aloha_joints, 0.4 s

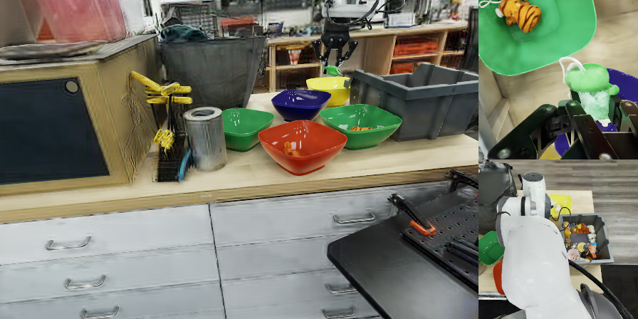R joints -1 20 -7 -106 9 123 17, 615 -59 199, -5 11 -99, 53 85 7, 30. Camera -97 576 402, 81 -33 -49, -42 -91 -7
[-0.019, 0.347, -0.123, -1.849, 0.160, 2.147, 0.305, 0.34]

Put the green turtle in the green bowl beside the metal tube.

[0.022, 0.386, -0.086, -1.846, 0.248, 2.209, 0.445, 0.01]
